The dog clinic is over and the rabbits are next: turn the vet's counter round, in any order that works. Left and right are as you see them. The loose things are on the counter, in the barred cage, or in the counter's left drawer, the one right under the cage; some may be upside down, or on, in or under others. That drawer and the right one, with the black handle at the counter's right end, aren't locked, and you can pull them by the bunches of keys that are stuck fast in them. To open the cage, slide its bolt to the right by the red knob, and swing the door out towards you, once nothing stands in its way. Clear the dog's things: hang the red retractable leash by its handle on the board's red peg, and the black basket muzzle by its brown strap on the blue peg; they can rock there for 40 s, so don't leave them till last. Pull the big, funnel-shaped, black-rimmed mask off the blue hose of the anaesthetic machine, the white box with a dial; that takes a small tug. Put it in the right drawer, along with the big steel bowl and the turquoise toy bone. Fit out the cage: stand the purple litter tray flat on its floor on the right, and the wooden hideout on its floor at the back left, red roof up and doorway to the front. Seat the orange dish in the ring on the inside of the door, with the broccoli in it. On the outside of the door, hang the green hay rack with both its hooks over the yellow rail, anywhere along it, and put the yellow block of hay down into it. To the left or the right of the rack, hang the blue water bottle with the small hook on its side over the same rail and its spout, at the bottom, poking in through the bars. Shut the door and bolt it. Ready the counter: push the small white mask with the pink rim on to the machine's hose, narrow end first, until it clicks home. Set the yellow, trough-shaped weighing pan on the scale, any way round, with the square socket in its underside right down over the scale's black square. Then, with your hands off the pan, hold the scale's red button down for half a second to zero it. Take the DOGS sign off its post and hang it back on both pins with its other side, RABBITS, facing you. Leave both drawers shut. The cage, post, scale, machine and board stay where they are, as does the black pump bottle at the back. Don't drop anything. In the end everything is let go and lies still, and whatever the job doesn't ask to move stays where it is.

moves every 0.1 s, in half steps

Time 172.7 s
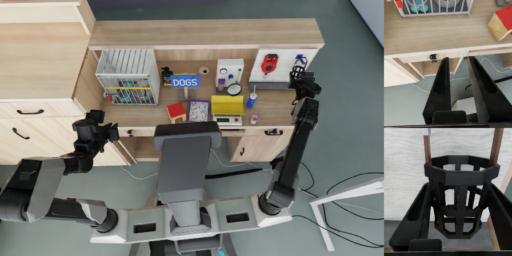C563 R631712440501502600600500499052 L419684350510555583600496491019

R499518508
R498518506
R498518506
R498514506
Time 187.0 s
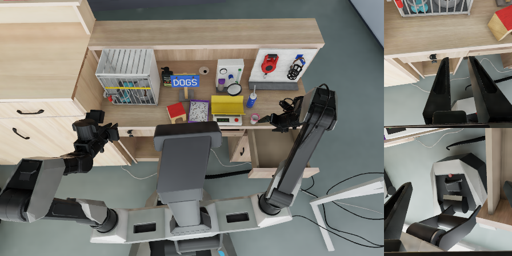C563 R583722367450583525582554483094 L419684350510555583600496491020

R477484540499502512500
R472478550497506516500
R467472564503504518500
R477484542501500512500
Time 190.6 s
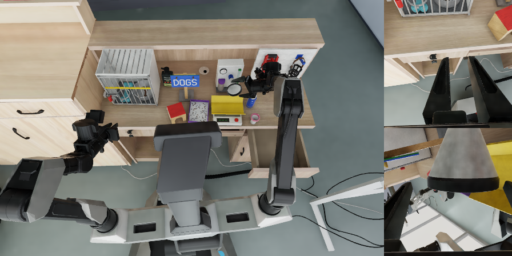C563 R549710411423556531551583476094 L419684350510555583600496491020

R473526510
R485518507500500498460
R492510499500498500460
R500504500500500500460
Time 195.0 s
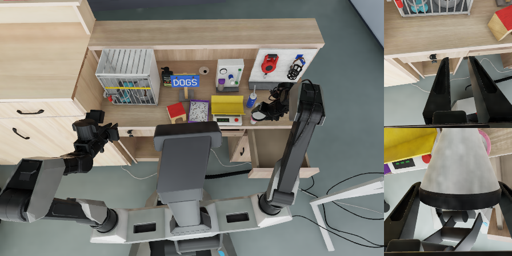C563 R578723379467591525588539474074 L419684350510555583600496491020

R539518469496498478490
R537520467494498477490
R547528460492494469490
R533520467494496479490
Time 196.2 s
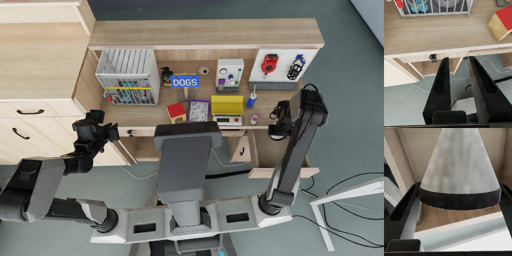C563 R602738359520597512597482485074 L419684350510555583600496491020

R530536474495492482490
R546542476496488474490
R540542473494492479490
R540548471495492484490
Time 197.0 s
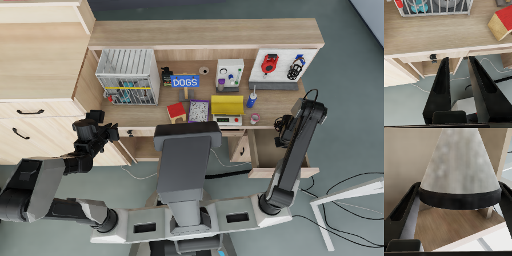C563 R619751356541589521590457503074 L419684350510555583600496491020

R547552488503488492490
R530540482498494496490
R523534486498494498490
R522530498502492498490
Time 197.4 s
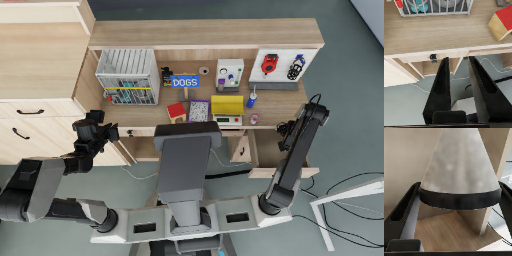C563 R624757355542587525588454509074 L419684350510555583600496491020

R524526498502494498490
R518524495500496498490
R516520499502496498490
R514516501
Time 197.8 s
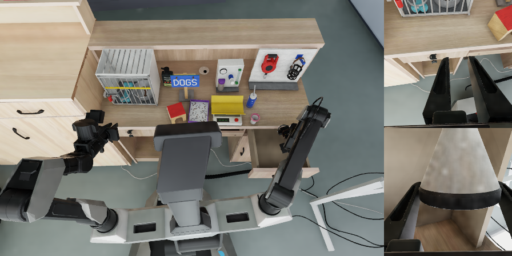C563 R628761356542586529587453512074 L419684350510555583600496491020

R512516499500498500490
R512514503502496498490
R514514503502496498490
R510512499
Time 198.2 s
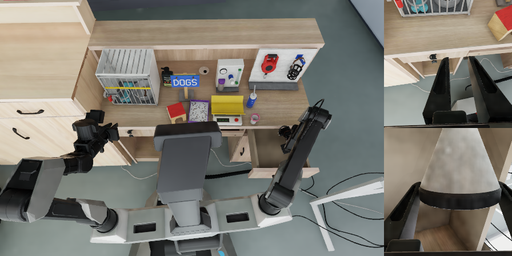C563 R630763356542586531587452514074 L419684350510555583600496491020

R506506498
hold
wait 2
R502520502
R502536502
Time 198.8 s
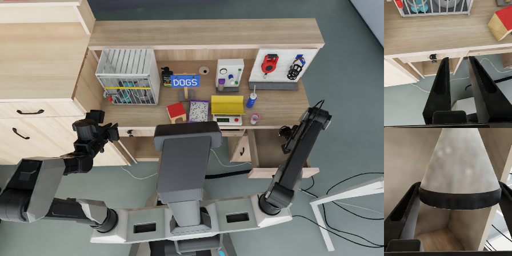C563 R631765357542585531587452514074 L419684350510555583600496491020

R498532500
R496528496
R498526498
R498520502502498498490
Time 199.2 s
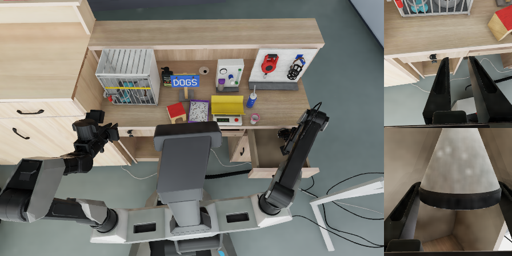C563 R631770357542585531587452514074 L419684350510555583600496491020

R496520500
R496520498
R496518498
R498516500
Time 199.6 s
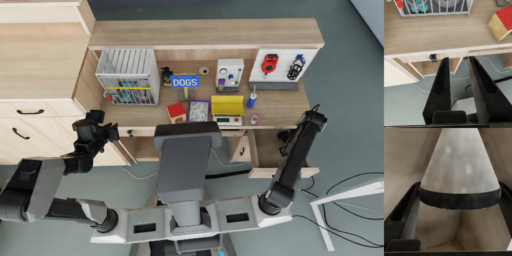C563 R631773356542585532586452514074 L419684350510555583600496491020

R498516500
R498518500
R496512500
R496508500
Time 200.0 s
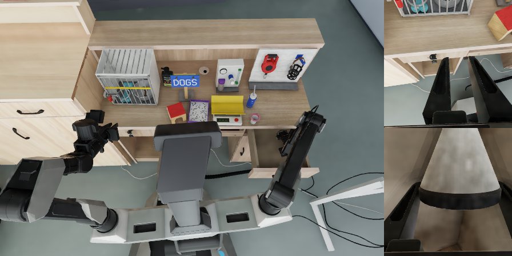C563 R631775357543584533586451513074 L419684350510555583600496491020

R494508498
R494508498
R494508498
R494506498
R494506498
R494506496
R494506496
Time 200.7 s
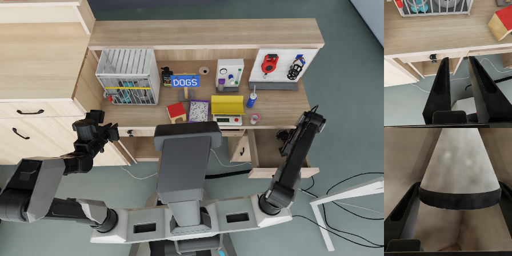C563 R632775357544584532586450513074 L419684350510555583600496491020

R494506498498500502514 L486514523498498500520
R494506498498500502514 L472528546496496500520
R487488489498500502511 L461538557494496502511
R483464487 L461538559496496504500
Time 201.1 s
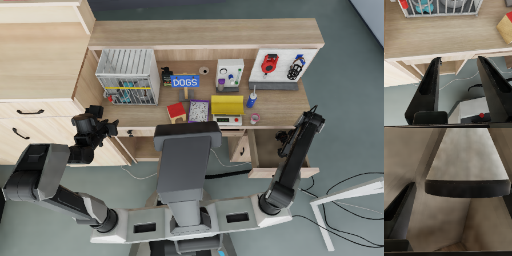C563 R629775355542585531587452515086 L414689358508557582600497493039

R481454486 L464532553496496502500
R483446493 L466532553496496502500
R483442491 L463532557
R485444491 L468534554496498502500
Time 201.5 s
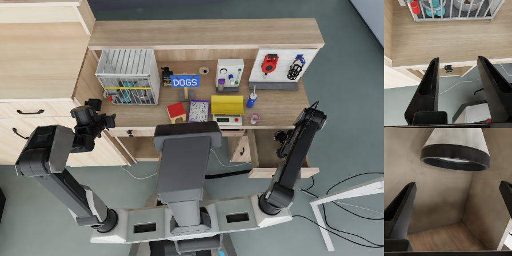C563 R625767352541586530587453515086 L408695369505559581600498495040

R494462500 L466534553494496502500
R502480504 L463534557
R504490504 L465534555496498502500
R502492502 L466536553496496502500
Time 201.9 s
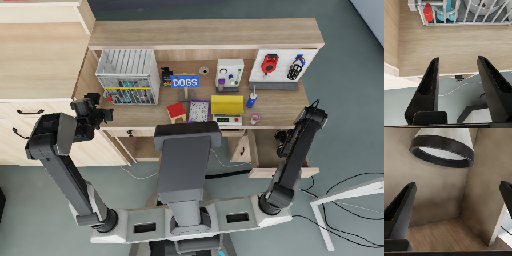C563 R624764352542585531587452515086 L401701379503561579600499497040

R502494502 L468532552496498502500
R502494500 L470530546
R504494502 L477520532498498502500
R502496502 L482516527
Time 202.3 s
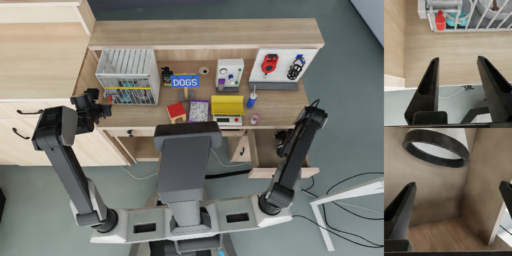C563 R624763352542585532586452514086 L396706387502563578600500498040

L486516523
L484514521498498500500
L489514517
L491508515
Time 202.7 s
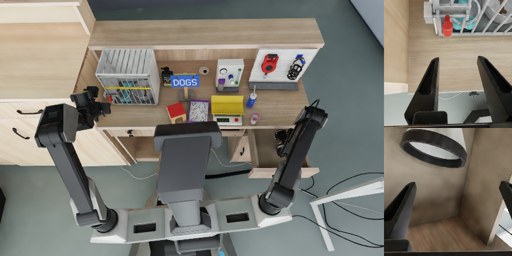C563 R624763352542585532586452514086 L394708391501563578600500499040

L491508513
L491508511498500502500
L493508511
L493506511
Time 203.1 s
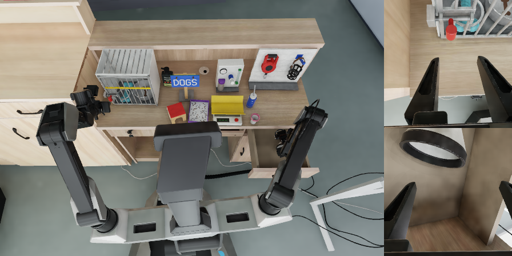C563 R624763352542585532586452514086 L392709393501564577600500499040

L495506508
L496504502
hold
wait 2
L498518520
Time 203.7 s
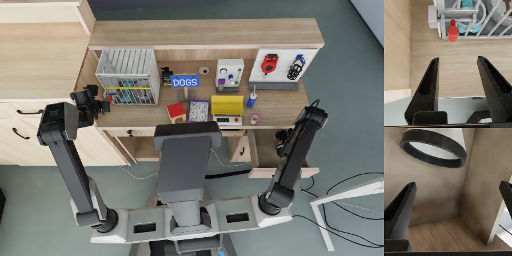C563 R624763352542585532586452514086 L392710395500564577600501499040

L497536540
L500548550498502500500
L500548548
L499528534
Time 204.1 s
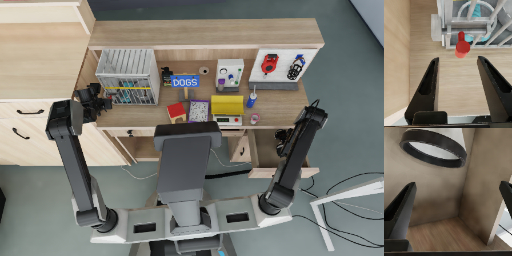C563 R624763352542585532586452514086 L390718403500564577600501499040

L502522526
L504520526
L504512520
L505510508500502500460
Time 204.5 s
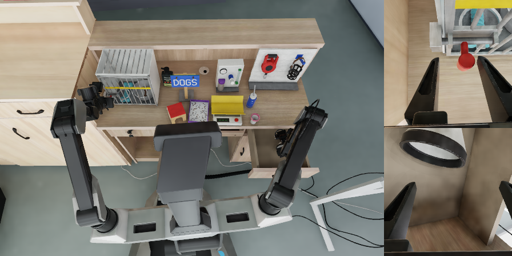C563 R624763352542585532586452514086 L390721407500564577600501499040

L504502502500502500460
L500498502500498500476
L498500502500498500485
L498498502500500500485
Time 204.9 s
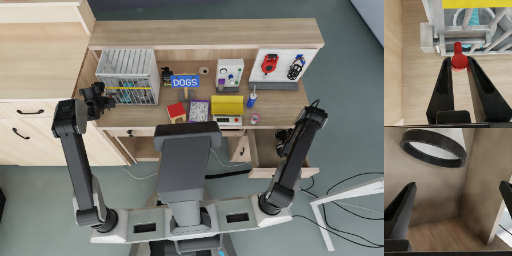C563 R624763352542585532586452514086 L392721407502564576600500497016

L498498502500500500485
L510498503
L518500501
L522500500
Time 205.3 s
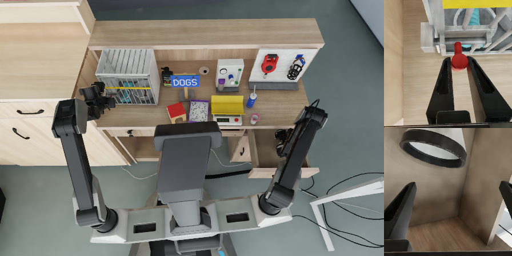C563 R624763352542585532586452514086 L392721407501565576600501498016

L516498499
L518498499
L520500500
L524500500
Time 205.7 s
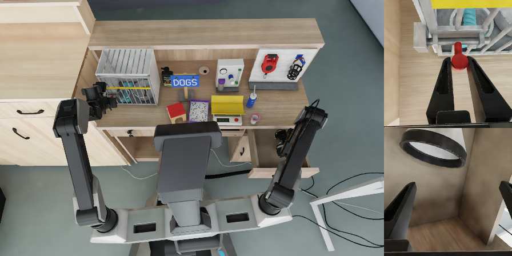C563 R624763352542585532586452514086 L394721407501565576600501498016

L526500500
L522498500
L516498501
L512498501
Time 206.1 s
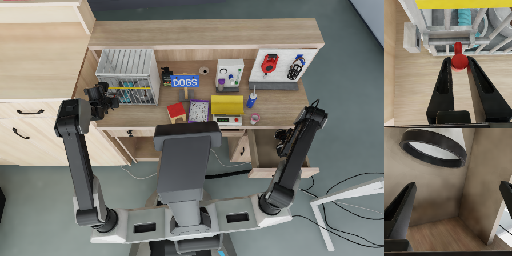C563 R624763352542585532586452514086 L396721407501565576600501498016

L510500501
L510500501
L510500501
L510500499
L508500501
L506498500
L504498500
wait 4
L506500474502490500490
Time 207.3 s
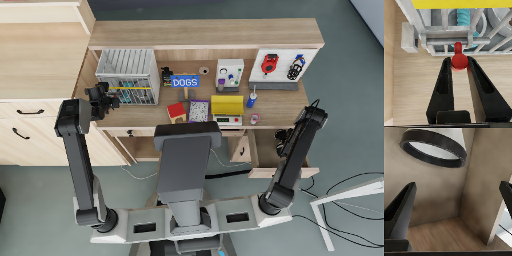C563 R624763352542585532586452514086 L397721407501565576600501498016

L508500448500482500490
L516504429498478500490
L518504423498478500490
L515504437496486500490
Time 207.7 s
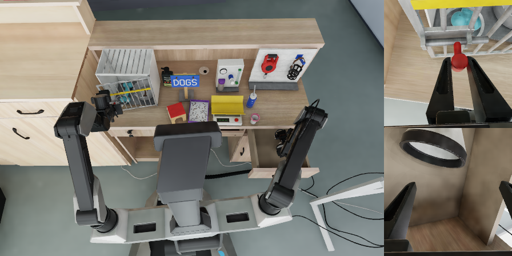C563 R624763352542585532586452514086 L400721395487563576599501517016

L521504439496486500490
L529504434496480500490
L531504440496482500490
L537504443496484500490
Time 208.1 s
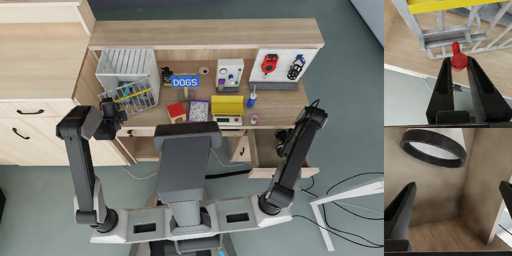C563 R624763352542585532586452514086 L405721384476563573595500531016

L545504441498480500490
L542504449496484500490
L548504454496486500490
L556502454498482500490
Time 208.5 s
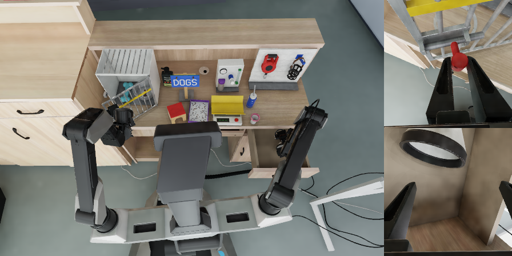C563 R624763352542585532586452514086 L413721375464563569588500547016

L556502458496486500490
L559502465496488500490
L565504467496482500490
L558504475496488500490
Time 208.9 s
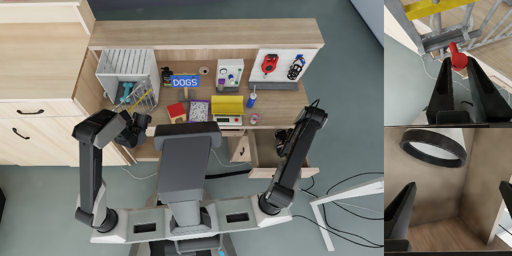C563 R624763352542585532586452514086 L424721367454564562581500559016

L560500483498490500490
L564502483498482500490
L569502488498484500490
L567500491498488500490
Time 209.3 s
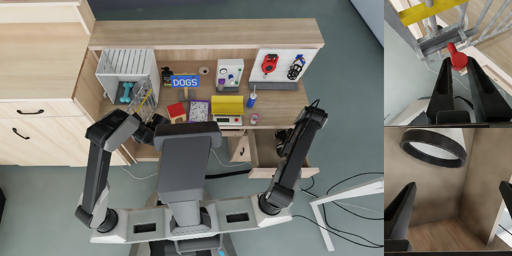C563 R624763352542585532586452514086 L435721363446564555572500570016

L564500497498486500490
L562500501498486500490
L542500505
L534500507500496500490
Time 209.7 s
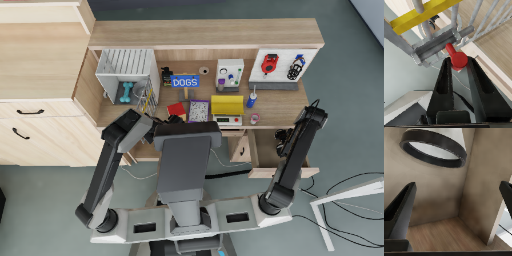C563 R624763352542585532586452514086 L444721362442564550566501575016

L530502504500490500490
L532500507500492500490
L524500506500496500490
L520500506500496500490
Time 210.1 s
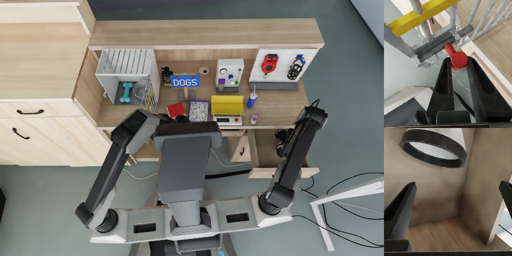C563 R624763352542585532586452514086 L449721362439564547561500579016

L518500505500496500490
L517500507500496500490
L517500507500496500490
L517500507500496498490
